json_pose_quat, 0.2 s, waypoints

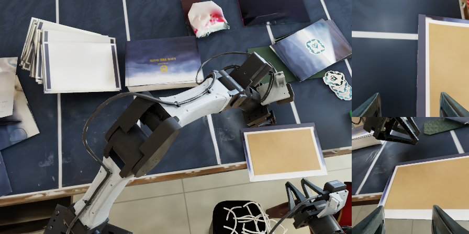R 275 -217 77, 73 62 -27, 55 -78 -29, 45. L 449 -105 63, 24 -63 -74, -87 -47 12, 56. Camera 1 9 915, 38 13 -92, 34 -94 1
{"right": {"position": [0.275, -0.217, 0.077], "rotation": [0.291, -0.783, -0.158, -0.527], "gripper": 0.045}, "left": {"position": [0.449, -0.105, 0.063], "rotation": [0.232, 0.813, -0.457, 0.277], "gripper": 0.056}}

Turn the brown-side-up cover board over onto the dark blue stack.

{"right": {"position": [0.277, -0.222, 0.073], "rotation": [0.333, -0.790, -0.098, -0.506]}, "left": {"position": [0.461, -0.066, 0.099], "rotation": [0.216, 0.820, -0.434, 0.305], "gripper": 0.057}}
